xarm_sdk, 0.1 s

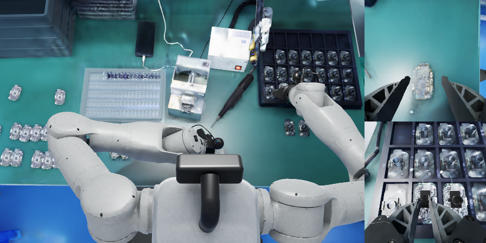R 474 -343 44, 50 -1 -86, -2 -100 0, 15. L 226 -75 50, 12 -49 -86, -97 -22 0, 56. Camera -45 48 1195, 32 0 -95, 1 -100 0
right.set_servo_cartesian([474.4, -342.8, 43.8, -179.7, -30.3, -1.2])
right.set_gripper_position(155)
left.set_servo_cartesian([226.3, -74.5, 49.7, -179.7, -30.4, -77.2])
left.set_gripper_position(581)

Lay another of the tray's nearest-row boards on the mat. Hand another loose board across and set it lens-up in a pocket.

right.set_servo_cartesian([474.1, -342.2, 41.1, -179.7, -30.2, -1.1])
right.set_gripper_position(0)
left.set_servo_cartesian([226.3, -74.3, 49.7, -179.7, -30.5, -77.2])
left.set_gripper_position(584)
